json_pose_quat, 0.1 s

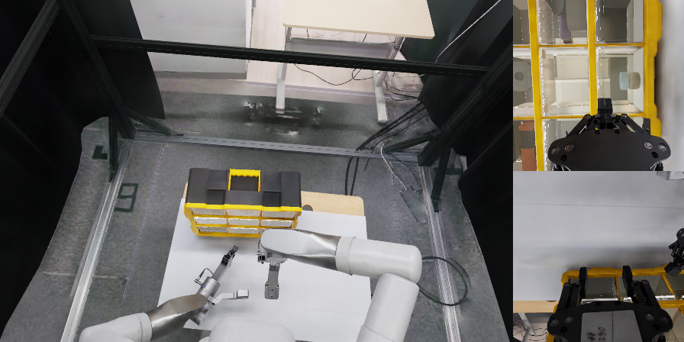R 356 -27 177, 7 2 -100, -8 100 2, 42. L 405 104 100, 90 -43 0, 0 0 -100, 0. Camera 56 15 1346, 48 3 -87, 10 -99 2
{"right": {"position": [0.356, -0.027, 0.177], "rotation": [0.033, -0.040, 0.999, 0.011], "gripper": 0.042}, "left": {"position": [0.405, 0.104, 0.100], "rotation": [0.377, -0.377, 0.598, -0.598], "gripper": 0.000}}

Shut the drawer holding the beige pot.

{"right": {"position": [0.352, -0.035, 0.177], "rotation": [0.034, -0.039, 0.999, 0.011]}, "left": {"position": [0.398, 0.104, 0.099], "rotation": [0.374, -0.378, 0.598, -0.599], "gripper": 0.001}}
